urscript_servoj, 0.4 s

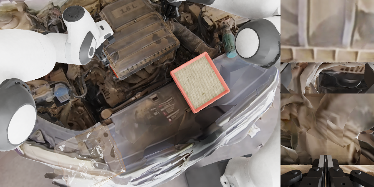R joints -5 52 17 -71 -2 125 29, 758 -260 91, 3 21 -98, -93 -36 -10, 1. L joints -27 33 0 -108 -6 152 2, 608 76 75, 15 -13 -98, -92 -37 -9, 85. Camera 39 16 896, 39 -8 -92, -20 -98 0
servoj([-0.0875, 0.9147, 0.2892, -1.2325, -0.0281, 2.1745, 0.5061]) # right
rq_move(251) # right
servoj([-0.4672, 0.5806, 0.0014, -1.8779, -0.1015, 2.6466, 0.0325]) # left
rq_move(0) # left

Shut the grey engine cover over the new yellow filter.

servoj([-0.0769, 0.9379, 0.3024, -1.2119, -0.0165, 2.1675, 0.5069]) # right
rq_move(255) # right
servoj([-0.4635, 0.6147, -0.0149, -1.8437, -0.1145, 2.6743, 0.0439]) # left
